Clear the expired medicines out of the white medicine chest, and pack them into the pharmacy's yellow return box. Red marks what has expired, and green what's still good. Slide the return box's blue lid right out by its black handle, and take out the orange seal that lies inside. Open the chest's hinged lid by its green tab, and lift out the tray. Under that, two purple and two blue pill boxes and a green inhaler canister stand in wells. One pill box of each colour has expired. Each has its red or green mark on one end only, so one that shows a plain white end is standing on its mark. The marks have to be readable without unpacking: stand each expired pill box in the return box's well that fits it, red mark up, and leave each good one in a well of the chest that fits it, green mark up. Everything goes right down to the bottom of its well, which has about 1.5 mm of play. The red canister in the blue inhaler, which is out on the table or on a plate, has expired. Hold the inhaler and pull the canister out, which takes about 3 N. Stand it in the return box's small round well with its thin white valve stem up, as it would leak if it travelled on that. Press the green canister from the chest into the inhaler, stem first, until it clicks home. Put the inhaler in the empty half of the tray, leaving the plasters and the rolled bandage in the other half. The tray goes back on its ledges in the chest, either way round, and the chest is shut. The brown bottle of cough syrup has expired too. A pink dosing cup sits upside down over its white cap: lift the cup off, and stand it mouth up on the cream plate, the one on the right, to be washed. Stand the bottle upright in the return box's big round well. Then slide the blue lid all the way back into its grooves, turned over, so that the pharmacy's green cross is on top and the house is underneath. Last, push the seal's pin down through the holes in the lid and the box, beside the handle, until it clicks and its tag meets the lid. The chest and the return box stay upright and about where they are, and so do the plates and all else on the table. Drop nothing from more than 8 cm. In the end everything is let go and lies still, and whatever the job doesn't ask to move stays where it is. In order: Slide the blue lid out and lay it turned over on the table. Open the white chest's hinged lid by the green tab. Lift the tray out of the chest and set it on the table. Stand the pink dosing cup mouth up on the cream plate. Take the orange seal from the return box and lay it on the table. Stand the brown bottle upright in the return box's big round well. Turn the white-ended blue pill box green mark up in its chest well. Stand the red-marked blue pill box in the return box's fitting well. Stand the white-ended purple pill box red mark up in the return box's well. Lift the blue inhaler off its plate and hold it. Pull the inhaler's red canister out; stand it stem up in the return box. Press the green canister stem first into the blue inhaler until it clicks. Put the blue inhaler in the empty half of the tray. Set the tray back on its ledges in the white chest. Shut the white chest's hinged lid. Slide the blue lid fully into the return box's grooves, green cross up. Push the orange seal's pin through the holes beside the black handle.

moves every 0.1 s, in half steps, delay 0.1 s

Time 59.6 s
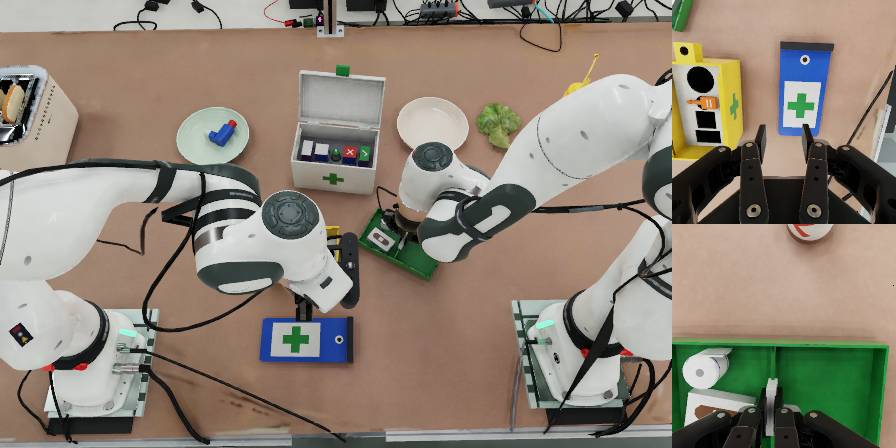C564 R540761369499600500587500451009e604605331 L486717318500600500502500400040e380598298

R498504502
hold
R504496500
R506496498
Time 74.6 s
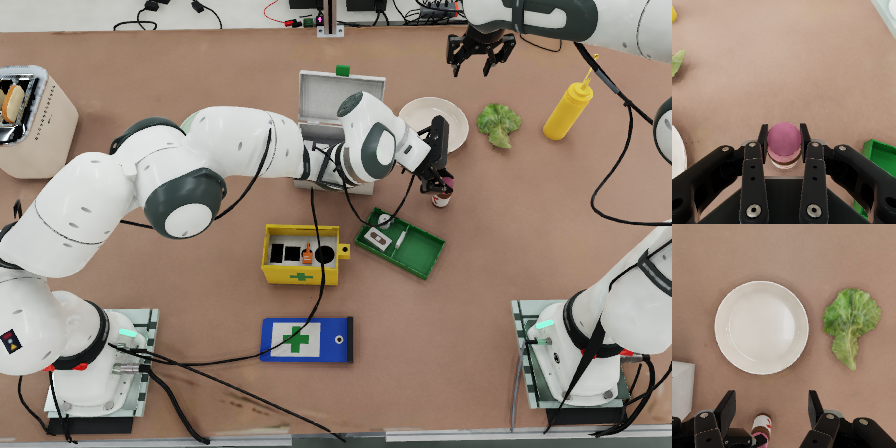C564 R576702447500600500600500502066e618603339 L570746399570571489484500401035e435654349

L500498500500500500465
L500498500500500500465
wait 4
L500490500
L500478500
L498468500
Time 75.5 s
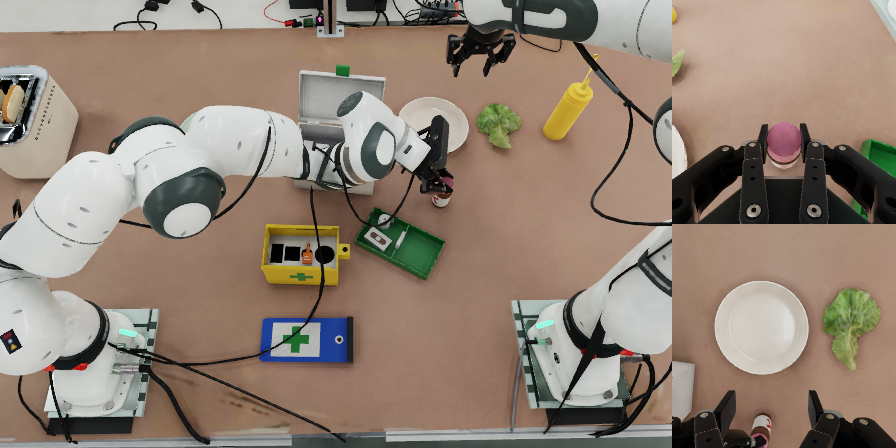C564 R576702447500600500600500502066e618603339 L570745399570571489484500401035e434652348

L496462498
L494450498
L492438498
L482430501498502500490
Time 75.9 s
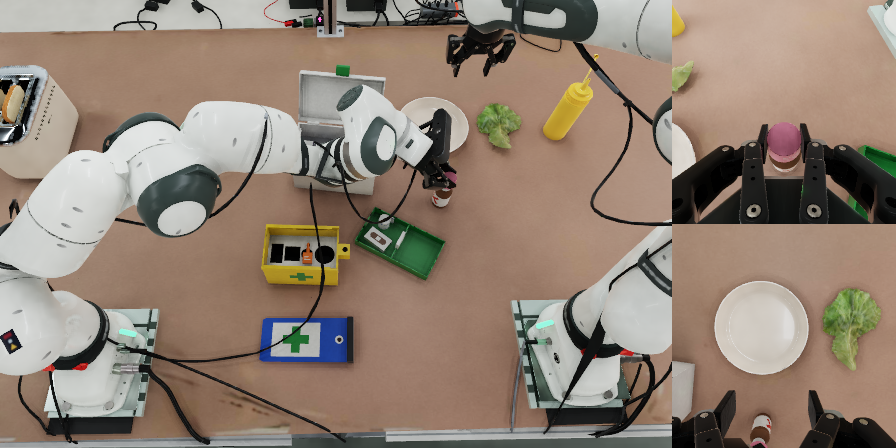C564 R576702447500600500600500502066e618603339 L571738399571570490485501401035e433648348

L470424503
L450426508494502498490
L435428511490502494490
L429430511488500491490
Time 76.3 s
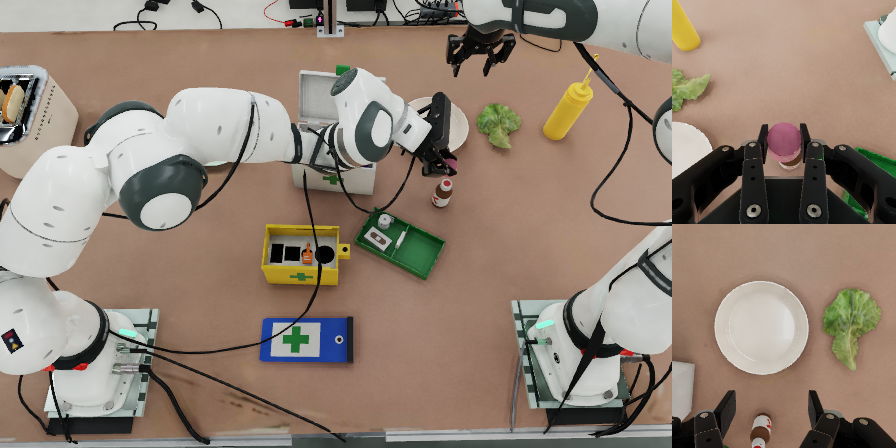C564 R576702447500600500600500502066e618603339 L567726402572569491487501401035e428640348

L426430507489502487490
L428430505491504488490
L430428503491504486490
L448446498494504490490
